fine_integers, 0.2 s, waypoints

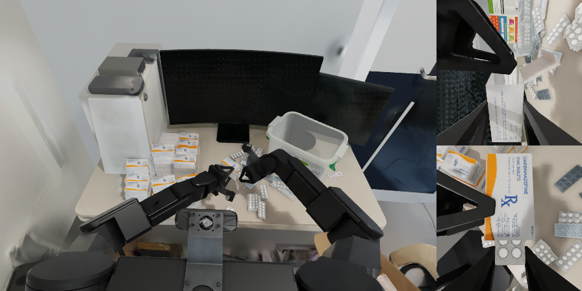R 537 -106 161, 20 55 -81, 72 -64 -26, 33. L 551 -50 167, 68 -69 -25, -18 18 -97, 39. Camera -124 -22 945, 73 2 -69, 4 -100 1
53698,-10582,16053,-24342,-9771,-5574,3316,55100,-5031,16654,-8308,20133,-15546,3913

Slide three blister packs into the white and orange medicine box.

53823,-10248,16024,-24254,-9872,-5562,2842,55100,-5054,16679,-8302,20134,-15553,3674
